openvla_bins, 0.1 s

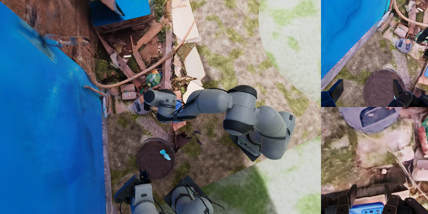R 23 -22 1343, 24 9 97, 1 -100 9, 54. L -128 331 891, -31 -24 92, 73 -68 7, 88. Camera 1429, 0 -13 -99

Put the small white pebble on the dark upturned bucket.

128 124 130 128 129 125 156 128 128 128 128 128 128 255
